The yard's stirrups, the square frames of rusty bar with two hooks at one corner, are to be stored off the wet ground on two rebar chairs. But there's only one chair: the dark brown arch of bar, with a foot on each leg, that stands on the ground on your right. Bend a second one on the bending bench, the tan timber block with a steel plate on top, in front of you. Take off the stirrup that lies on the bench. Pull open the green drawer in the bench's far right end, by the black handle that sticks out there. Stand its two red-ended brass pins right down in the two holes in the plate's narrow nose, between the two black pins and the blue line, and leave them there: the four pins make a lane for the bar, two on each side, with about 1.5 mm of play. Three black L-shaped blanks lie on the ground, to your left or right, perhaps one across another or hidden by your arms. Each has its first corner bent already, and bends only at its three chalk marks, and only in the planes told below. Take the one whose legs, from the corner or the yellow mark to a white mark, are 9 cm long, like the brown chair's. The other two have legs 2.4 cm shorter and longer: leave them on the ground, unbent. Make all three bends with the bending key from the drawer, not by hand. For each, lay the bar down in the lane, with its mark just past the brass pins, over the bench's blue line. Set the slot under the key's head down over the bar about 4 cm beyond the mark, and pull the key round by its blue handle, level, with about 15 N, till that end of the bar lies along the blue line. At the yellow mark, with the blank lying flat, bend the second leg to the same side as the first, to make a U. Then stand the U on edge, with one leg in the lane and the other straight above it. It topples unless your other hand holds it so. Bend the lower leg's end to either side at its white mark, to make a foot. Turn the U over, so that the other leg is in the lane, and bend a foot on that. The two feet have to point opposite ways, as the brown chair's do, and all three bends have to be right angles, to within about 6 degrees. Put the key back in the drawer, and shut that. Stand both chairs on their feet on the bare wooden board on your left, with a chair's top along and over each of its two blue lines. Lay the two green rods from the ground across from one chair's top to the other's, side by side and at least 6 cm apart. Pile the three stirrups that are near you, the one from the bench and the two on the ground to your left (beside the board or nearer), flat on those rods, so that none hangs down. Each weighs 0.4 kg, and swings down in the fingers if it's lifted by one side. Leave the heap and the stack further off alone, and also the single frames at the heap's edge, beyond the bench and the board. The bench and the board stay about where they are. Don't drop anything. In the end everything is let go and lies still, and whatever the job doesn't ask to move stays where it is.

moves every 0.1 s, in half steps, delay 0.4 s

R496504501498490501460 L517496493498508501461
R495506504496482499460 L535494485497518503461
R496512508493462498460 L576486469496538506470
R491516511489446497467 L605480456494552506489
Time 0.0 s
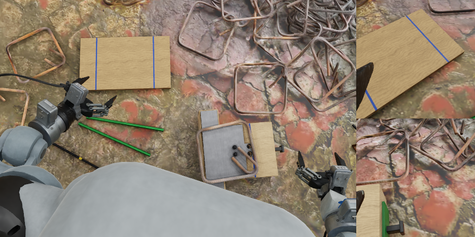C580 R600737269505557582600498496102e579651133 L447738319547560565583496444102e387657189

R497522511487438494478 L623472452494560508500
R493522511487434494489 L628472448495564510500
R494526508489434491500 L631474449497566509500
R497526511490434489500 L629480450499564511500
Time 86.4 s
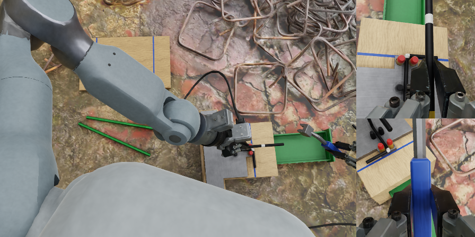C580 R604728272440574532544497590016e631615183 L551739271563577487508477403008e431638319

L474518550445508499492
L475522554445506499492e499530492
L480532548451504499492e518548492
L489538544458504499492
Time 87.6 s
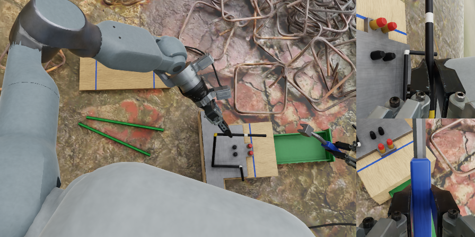C580 R604728272440574532544497590016e631615183 L542747281558541430497414448008e437649316

L505542528518502498492
L506544525520500498492e501520489
L503544522520500498492e494520489
L506538519518500496492
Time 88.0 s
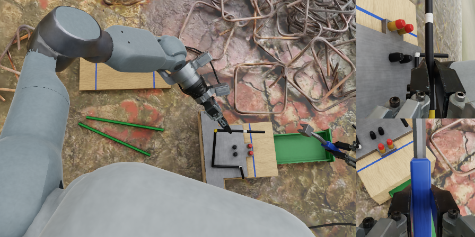C580 R604728272440574532544497590016e631615183 L542754285559541431498415448008e441655314

L507534515518500496492
L508530512516500497492
L506522506510500499492
L506518504508500498492
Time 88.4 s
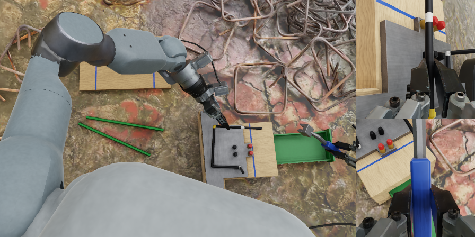C580 R604728272440574532544497590016e631615183 L542763289559549436497422437008e442657312

L505510503
L503506503
L505502503
L507498502
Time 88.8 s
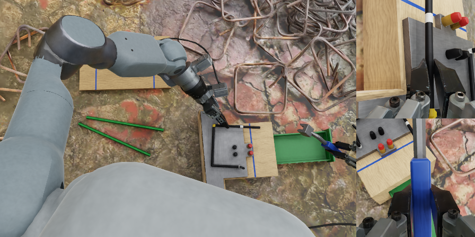C580 R604728272440574532544497590016e631615183 L542768290559553440497427432008e443659312

L507496502
L507496502
L507496502
L505496503
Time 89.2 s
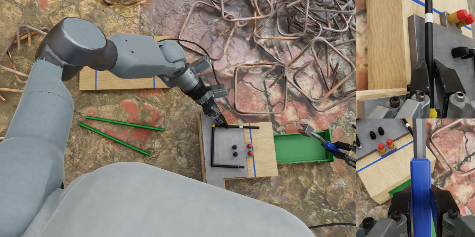C580 R604728272440574532544497590016e631615183 L542770290560554440497427431008e443660311

L505496503
L503498501
hold
hold
L502498499500500500514
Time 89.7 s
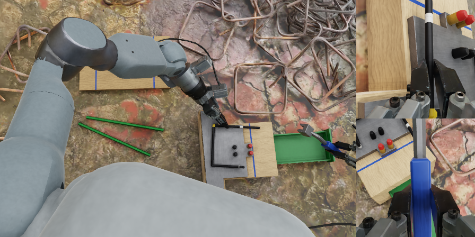C580 R604728272440574532544497590016e631615183 L543770290560554441496428431008e443660311

L502498499500500500511
L500500500500500500509
hold
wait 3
L492488507
